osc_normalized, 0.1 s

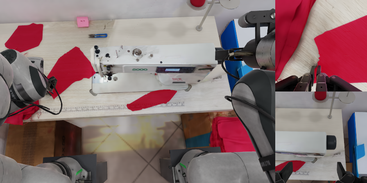R 344 -332 376, 46 0 -89, 1 -100 1, 89. L 370 373 15, 0 1 -100, 65 -76 -1, 9. Camera 65 -8 908, 31 -4 -95, -6 -100 2

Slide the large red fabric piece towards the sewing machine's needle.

[0.000, 0.000, 0.000, 0.000, 0.000, 0.000, -1.00, -0.019, 0.009, 0.000, -0.002, -0.005, -0.086, 1.00]
